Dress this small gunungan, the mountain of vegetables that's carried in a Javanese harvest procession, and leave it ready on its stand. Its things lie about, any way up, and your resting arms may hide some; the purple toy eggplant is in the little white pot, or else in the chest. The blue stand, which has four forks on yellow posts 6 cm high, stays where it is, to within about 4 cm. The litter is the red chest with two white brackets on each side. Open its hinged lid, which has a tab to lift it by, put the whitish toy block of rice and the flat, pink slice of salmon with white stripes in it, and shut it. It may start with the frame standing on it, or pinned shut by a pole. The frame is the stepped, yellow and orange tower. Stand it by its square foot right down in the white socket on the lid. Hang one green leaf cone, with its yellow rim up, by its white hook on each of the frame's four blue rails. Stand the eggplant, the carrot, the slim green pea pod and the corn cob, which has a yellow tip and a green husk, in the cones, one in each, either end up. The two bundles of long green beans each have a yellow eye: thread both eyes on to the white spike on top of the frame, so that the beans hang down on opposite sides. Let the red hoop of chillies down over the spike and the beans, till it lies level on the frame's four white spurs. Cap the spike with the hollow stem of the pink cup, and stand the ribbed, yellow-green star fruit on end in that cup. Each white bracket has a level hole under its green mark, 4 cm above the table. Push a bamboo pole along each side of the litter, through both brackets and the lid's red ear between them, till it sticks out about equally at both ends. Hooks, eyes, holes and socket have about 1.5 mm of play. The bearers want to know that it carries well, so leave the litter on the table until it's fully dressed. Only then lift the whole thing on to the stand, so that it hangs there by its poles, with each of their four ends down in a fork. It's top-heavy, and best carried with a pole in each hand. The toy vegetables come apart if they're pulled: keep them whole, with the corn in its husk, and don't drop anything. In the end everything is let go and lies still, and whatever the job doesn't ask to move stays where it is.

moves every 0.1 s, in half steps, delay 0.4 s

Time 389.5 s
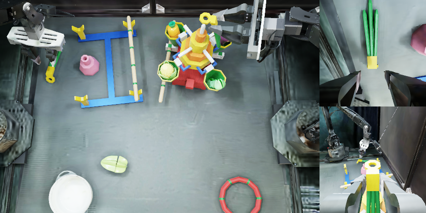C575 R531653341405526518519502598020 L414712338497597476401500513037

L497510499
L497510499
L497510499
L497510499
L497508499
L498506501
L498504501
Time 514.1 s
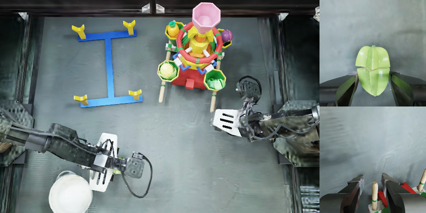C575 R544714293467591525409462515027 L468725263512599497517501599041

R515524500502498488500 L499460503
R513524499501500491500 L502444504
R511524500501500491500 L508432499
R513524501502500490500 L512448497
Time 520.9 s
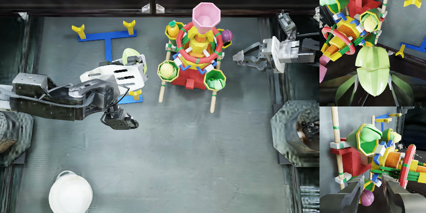C575 R555691334417552519449414506027 L488660323537565567589455494041

R506578498481502495500 L516448522518510501490
R505590491482500493500 L521440524520512502490
R506606489479498492500 L526428526525516502490
R504580485482498494500 L519452520516510502490
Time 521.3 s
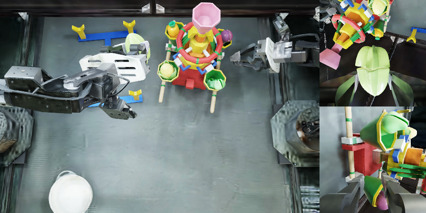C575 R555702338417554517447416508027 L490650327542557571589458482041

R504548483485500496500 L528456520519510503490
R503528486488502498500 L542450521525516507490
R502522484488502498500 L546454522525516509490
R501520482488500498500 L556462524524516509490
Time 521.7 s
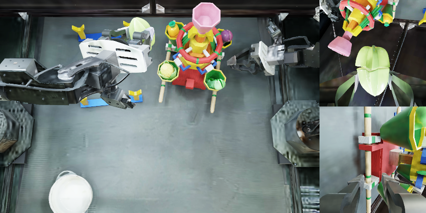C575 R555712338419557514444418510027 L493641330547550573587461471041

R501522482488500498500 L569468525526518510490
R502520484489500500500 L567476524524516509490
R502520484489500500500 L570488527522516510490
R502520484489500500500 L576498526523516512490
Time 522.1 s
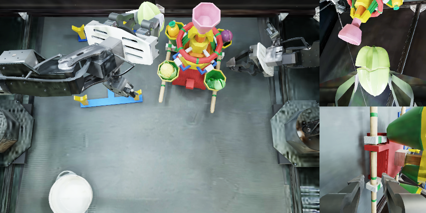C575 R556714339420558513443419511027 L500630333553541574585470456041

R502520484489500500500 L577504528523516512490
R502520484491500499500 L552506519516510506490
R503520486490502498500 L542510517513508505490
R503520486488502498500 L542512517512506508490
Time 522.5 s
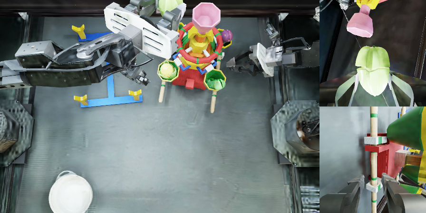C575 R556714338419558513443418511027 L512626337559534573581482444041

R502518484489500500500 L540514518512506508490
R502518484489500500500 L534514518509506507490
R502520484489500500500 L528510514509506505490
R503520486488500498500 L524510511508504503490
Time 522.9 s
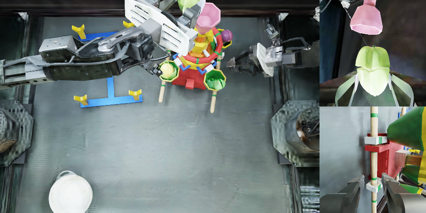C575 R556715338420558513443419511027 L521627340562531572578490438041

R503518486489502500500 L521510508506502504490
R501518487491502499500 L518508507506502504490
R501518487491502499500 L517508508506502504490
R503520486491500499500 L515508509506504504490
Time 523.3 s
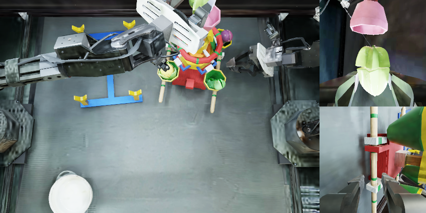C575 R556715338419558513443418511027 L525628342563529572576494435041

R502518484491500499500 L515508509506504504490
R502520484488500498500 L513508510
R502520484488500498500 L509506507
R502518484489500500500 L506506504
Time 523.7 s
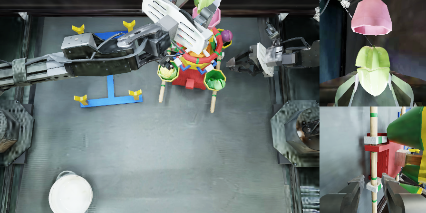C575 R556714338419558513443418511027 L528629343564528571575497434041

R503518486491500499500 L503506503
R503518486491502499500 L503506503
R501518487491502499500 L503506503
R503518486489502500500 L503506503
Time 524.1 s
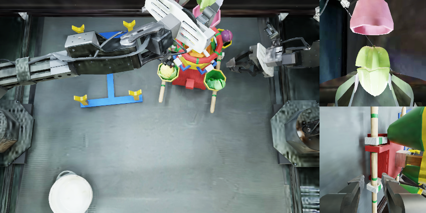C575 R556715338420558513443419511027 L529629344565527571574498433041

R502520484490500498500 L503506503
R502520484490500498500 L503506503
R502518484489500500500 L502504504
R502518484489500500500
R502518484489500500500
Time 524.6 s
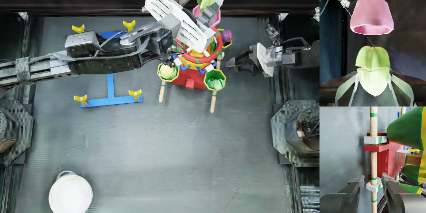C575 R556715338420558513443418511027 L529629344565528571574498433041

R502518484489500500500
R502518484489500500500
R503520486490502498500
R503520486490502498500
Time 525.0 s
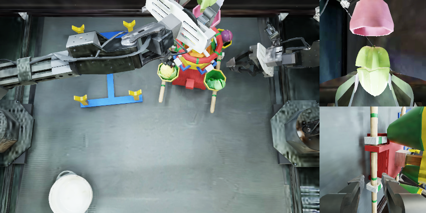C575 R556715338419558513443418511027 L529630344565528571574499433041

R503518486489502500500
R502518484489500500500
R502518484489500500500
R502518484489500500500
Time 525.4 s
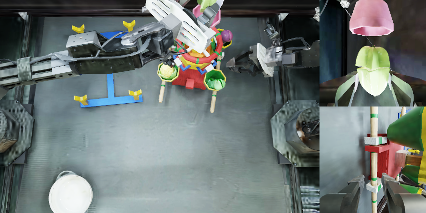C575 R556715338420558513443419511027 L529630344565527571574499433041

R503518486489502500500
R503520486490502498500 L502504499
R503520486490502498500 L502508499502498499490
R502520484488500498500 L504522498504498500490
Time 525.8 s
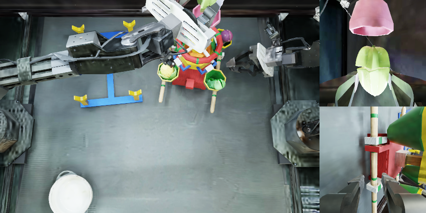C575 R556715338420558513443418511027 L529630344565527571574499433041

R502518484489500500500 L503534497504498500490
R501516487489500500500 L504546494
R501518487489500500500 L503546492503500503490
R501518487489502500500 L502544490
R501518487491502499500 L504534489
R501518487491502499500 L503530488
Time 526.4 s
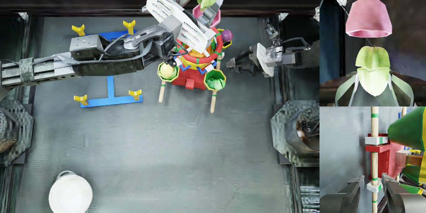C575 R556715338420558513443419511027 L529632346564524573575500434041

R502518484491500499500 L503530488
R502518484489500500500 L503532488
R502518484489500500500 L503532488
R502518484491500499500 L503530488
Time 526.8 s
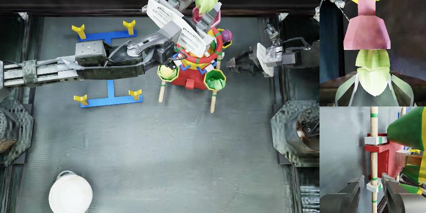C575 R556715338420558513443419512027 L529636346563523574576502435041

R502520484490500498500 L503530488
R502518484491500499500 L503522488
R502518484491500499500 L503520488
R502518484491500499500 L503516488
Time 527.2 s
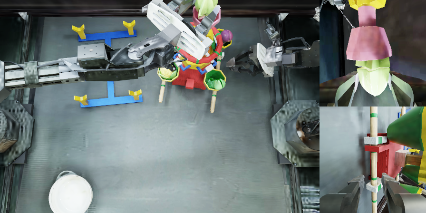C575 R556714338419558513443418511027 L529639346563523574576502435041

R502518484489500500500 L503514488
R502518484489500500500 L503516488
R502518484489500500500 L501514487
R503520486490500498500 L501514487
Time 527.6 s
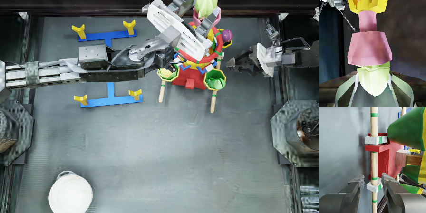C575 R556715338420558513443418511027 L529640346563523574576502435041

R503520486490502498500 L501508491
R503518486491502499500 L501506493
R500518485489500500500 L501506493
R502518484489500500500 L501506493
R502518484489500500500 L501506493
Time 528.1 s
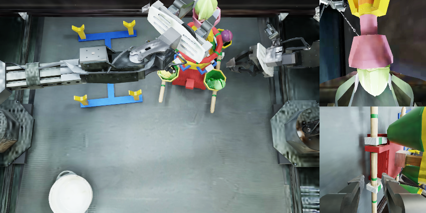C575 R556715338420558513443419511027 L529641345563524574575502434041

R502518484489500500500 L501506493
R502518484489500500500 L499506494
R503518486489502500500 L499504494
R503520486490502498500
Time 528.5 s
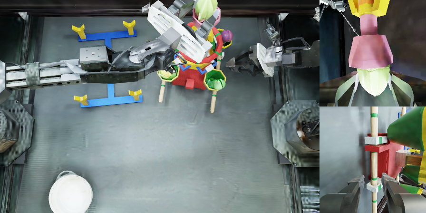C575 R556714338419558513443418511027 L529641345564524573575502434041

R503520486490502498500
R502518484491500499500
R502518484489500500500
R502518484489500500500
R502518484489500500500
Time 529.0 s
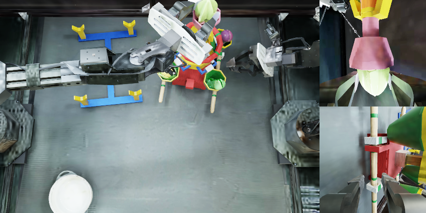C575 R556715338420558513443419511027 L529642344564524573575502434041

R503518486489502500500
R503518486489502500500 L499500503500500500517
R503518486489502500500 L499500503500500500517
R503518486489502500500 L499498503502500499514
